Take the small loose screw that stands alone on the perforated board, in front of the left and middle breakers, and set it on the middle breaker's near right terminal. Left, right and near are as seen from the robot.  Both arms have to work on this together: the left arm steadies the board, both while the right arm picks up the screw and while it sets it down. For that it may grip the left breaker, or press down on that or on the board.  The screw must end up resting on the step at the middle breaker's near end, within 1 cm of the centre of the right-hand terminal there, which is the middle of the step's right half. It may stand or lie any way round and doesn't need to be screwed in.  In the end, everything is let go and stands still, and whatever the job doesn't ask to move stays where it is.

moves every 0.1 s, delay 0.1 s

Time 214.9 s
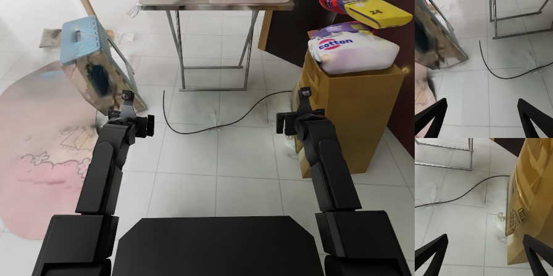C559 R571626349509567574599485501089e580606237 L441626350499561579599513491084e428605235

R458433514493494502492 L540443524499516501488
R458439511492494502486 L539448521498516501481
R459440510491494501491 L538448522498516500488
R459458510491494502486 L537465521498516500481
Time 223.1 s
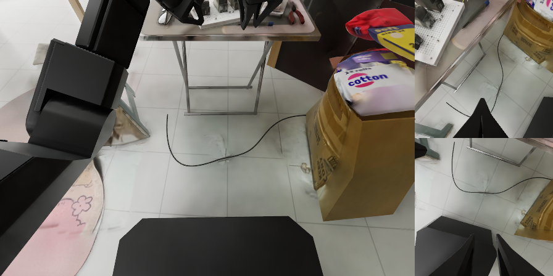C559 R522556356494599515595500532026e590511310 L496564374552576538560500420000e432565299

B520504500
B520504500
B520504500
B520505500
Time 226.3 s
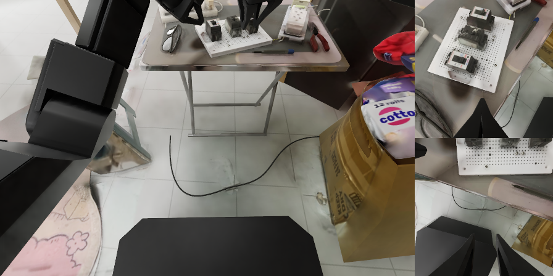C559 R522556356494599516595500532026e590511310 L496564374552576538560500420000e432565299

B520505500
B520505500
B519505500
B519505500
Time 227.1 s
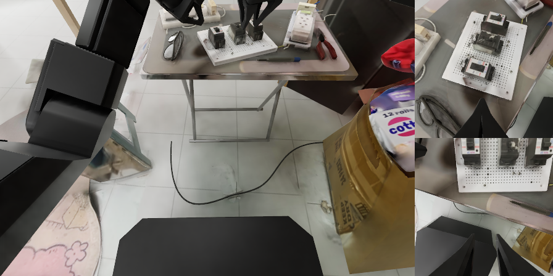C559 R522556356494599516595500532026e590511310 L496564374552576538560500420000e432565299

B520505500
B520504500
B515503500
B510502500
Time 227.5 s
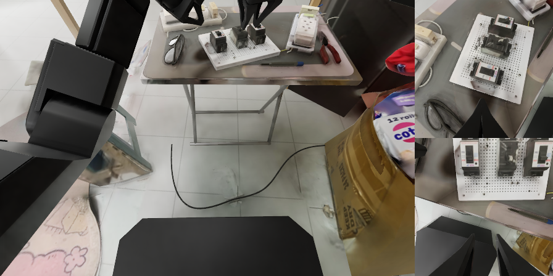C559 R522556356494599516595500532026e590511309 L496564374552576538560500420000e432565299

B506502500
hold
hold
hold
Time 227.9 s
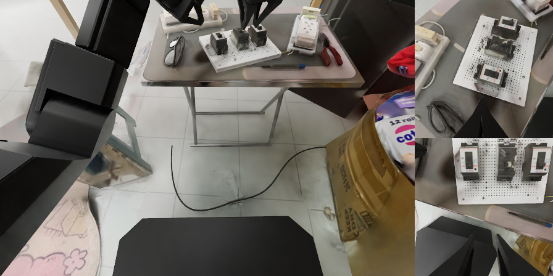C559 R522556356494599516595500532026e590511310 L496564374552576538560500420000e432565299

hold
R499508502501500500500 L502506507
R499516504502500501500 L503512514
R498528505502500501500 L504521522498499501500e500483509
R498538504502500501500e498510502 L507526525e503479512
R498533503e497503501 L503525522498500503500
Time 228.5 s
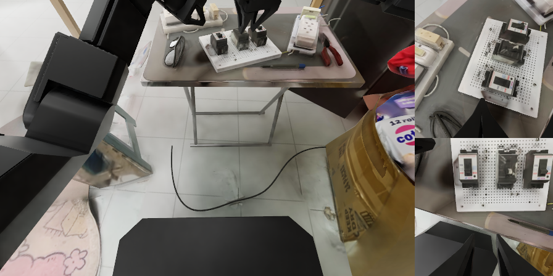C559 R521562358492598521595501532026e589514310 L497568381553575540560500420000e432562301

R502527503501499498500 L501525519497498502500
R499521507503500501500 L504524516
R499525503 L509521512
R499520499e497504501 L506513506
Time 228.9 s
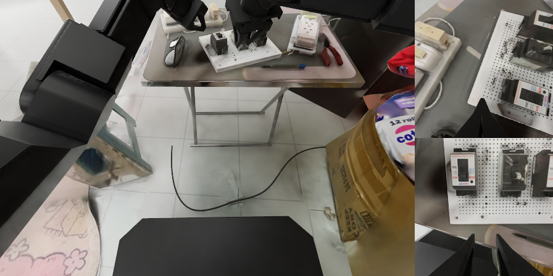C559 R520570360492597524595500533026e589515310 L497575388551576540561500421000e434557304

R498514501500500500500e496498502 L502510502
R498510503 L503510500
R498508502 L503509499
R498510501 L503510498
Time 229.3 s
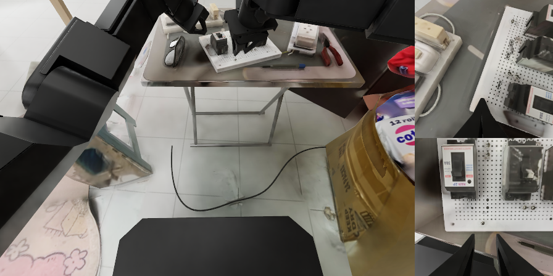C559 R520576361491597525595500532026e588517311 L497580391551577539562499421000e435556305

R498512500 L504511498
R498512499 L504511497
R498511498 L504511497
R499509499 L505512496
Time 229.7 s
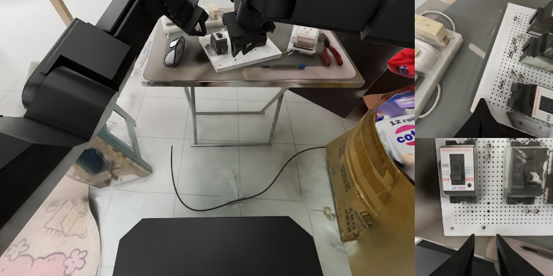C559 R519578362491597525595500532026e587518311 L497581391551576540562500421000e435556305

R499509499 L504513496
R499508499 L505513495
R499507498e497498501 L504515495
R499506498e498497501 L505514495
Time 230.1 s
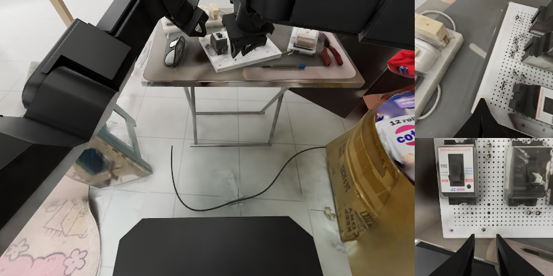C559 R519579362491596525595501532026e586519311 L497582392551576540562500421000e435556305

R500504498 L505513494
L505511494
L505510494
L505510494
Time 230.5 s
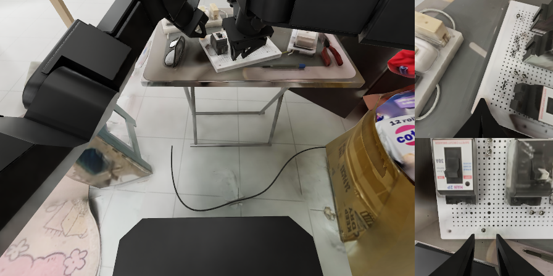C559 R519580362492597524595500532026e586518311 L497582392551576540562500421000e435556305

L505510494
L505510494
L505510494
L505510495
L504509495
L503510496
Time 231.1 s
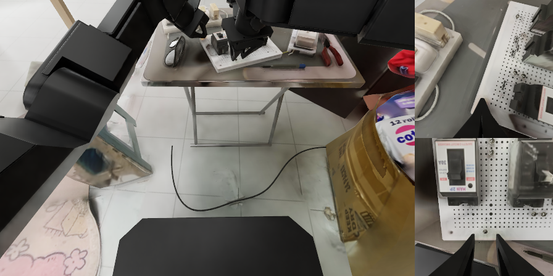C559 R519580362492597524595500532026e586518311 L498582391551576540562500421000e436556305

L503509496
L502509496
L502509496
L502509496
L502510496
L502509496
L501509496
L500509497
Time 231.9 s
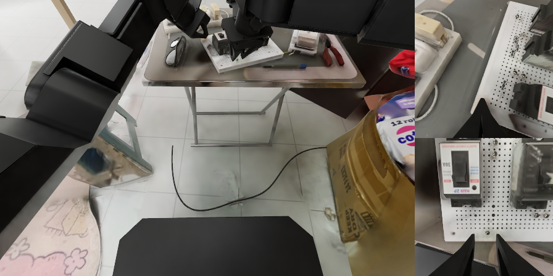C559 R519580362492597524595500532026e586518311 L498582391552576540561500421000e436556305

L500509497
L500509497
R500500500 L500509497
R500501500 L500509497
R501502500 L500509497
R502504499 L500509497
R502505499 L500509497
R503506499 L500509497
R503506499 L500509497
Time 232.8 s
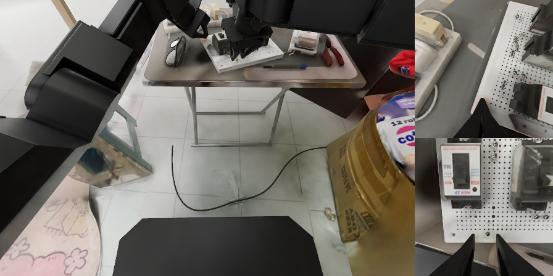C559 R519580362491597524594500533026e586518311 L499582391552576540561500421000e436556305

R504507499 L500509497
R504507498 L500509497
R504506498 L500509497
R503505498 L500509497
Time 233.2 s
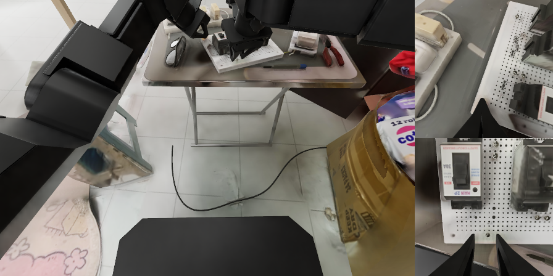C559 R519581362491597524594500533026e586519311 L499582391552576540561500421000e436556305

R503504499 L500509497
R503505499 L500509497
R504505499 L500509497
R503505498 L500509497
R503505498 L500509497
R503505498 L500509497
R503505498 L500509497
R503505498 L500509497
R502503499 L500509497
L500509497
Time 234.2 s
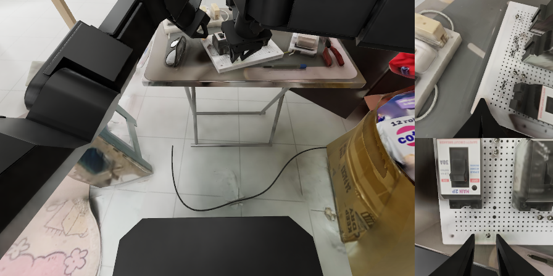C559 R519582362491597524594501533026e586519311 L499582391552576540561500421000e436556305

L500509497
L500509497
R502500500 L500509497
R502500500 L500509497
R503500500 L500509497
R504500500 L500509497
R504500501 L500509497
R504500501 L500509497
R503500501 L500509497
